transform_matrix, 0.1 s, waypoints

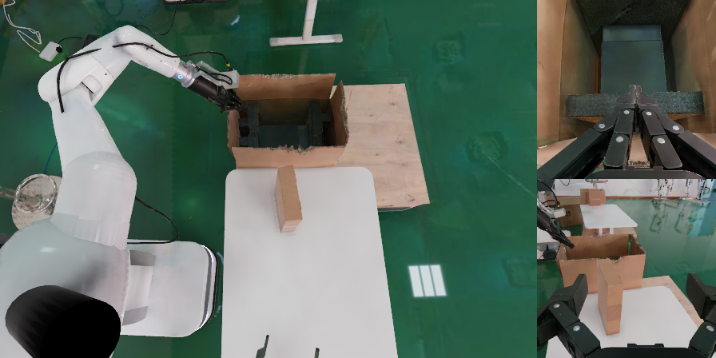R 373 -59 466, 19 98 -9, 98 -18 5, 95. L 212 623 201, 65 2 -76, 4 -100 0, 0. Camera 320 61 1122, -1 31 -95, 100 4 0
right matrix: -0.036 0.981 0.189 0.373 0.103 -0.185 0.977 -0.059 0.994 0.055 -0.094 0.466; gripper: 0.095
left matrix: 0.760 0.038 0.649 0.212 0.030 -0.999 0.024 0.623 0.649 0.002 -0.760 0.201; gripper: 0.000

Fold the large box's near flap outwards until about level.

left matrix: 0.761 0.054 0.646 0.119 0.044 -0.999 0.031 0.624 0.647 0.005 -0.763 0.158
